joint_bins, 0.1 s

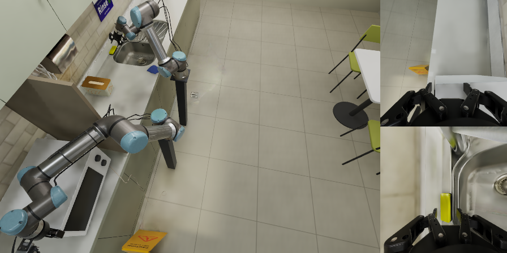R joints 59 -59 103 -162 -73 -118, 714 -497 82, 53 1 -85, -85 -1 -53, 58. L joints 152 -50 46 -99 -92 145, 284 1086 285, 14 18 -97, 98 9 16, 88. Camera -353 928 1293, 10 -47 -87, -98 -21 0

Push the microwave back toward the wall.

128 128 128 128 128 128 169 128 128 128 128 128 128 255
